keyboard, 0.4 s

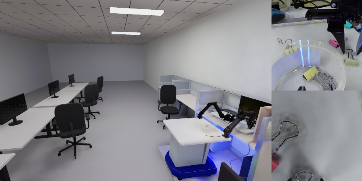R 1752 1049 1777, -3 100 -5, -26 -6 -96, 25. L 1621 987 1873, 97 22 -9, -8 -4 -100, 0. Camera 1122, 0 24 97, 100 0 0

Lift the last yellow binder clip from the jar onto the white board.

R> a1 r14 s1 q1 l1 z2
